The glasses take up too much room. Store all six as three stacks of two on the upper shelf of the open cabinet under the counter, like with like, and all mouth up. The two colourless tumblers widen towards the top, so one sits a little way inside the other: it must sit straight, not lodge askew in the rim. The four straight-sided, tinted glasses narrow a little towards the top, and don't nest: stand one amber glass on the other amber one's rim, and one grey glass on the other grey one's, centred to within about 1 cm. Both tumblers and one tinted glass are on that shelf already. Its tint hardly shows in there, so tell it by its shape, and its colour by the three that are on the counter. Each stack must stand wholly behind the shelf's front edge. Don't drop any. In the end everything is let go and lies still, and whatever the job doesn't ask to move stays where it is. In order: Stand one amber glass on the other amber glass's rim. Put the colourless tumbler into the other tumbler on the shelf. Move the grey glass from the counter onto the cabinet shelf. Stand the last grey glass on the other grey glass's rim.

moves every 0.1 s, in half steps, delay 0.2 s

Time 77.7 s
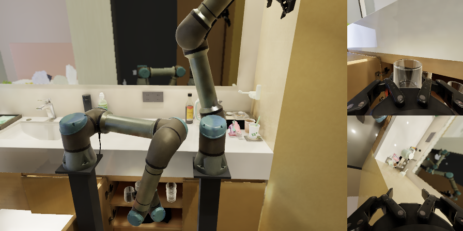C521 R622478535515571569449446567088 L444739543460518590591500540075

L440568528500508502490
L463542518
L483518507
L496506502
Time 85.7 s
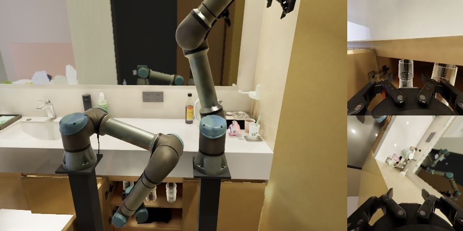C521 R622478535515571569449446567088 L429749557465518592593500536088

hold
hold
hold
hold
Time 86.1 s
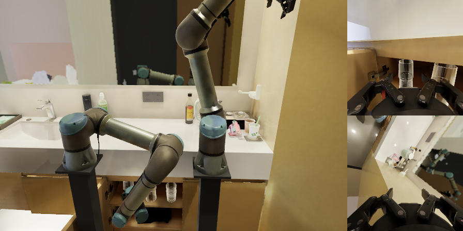C521 R622478535515571569449446567088 L429749557465518592593500536088

done
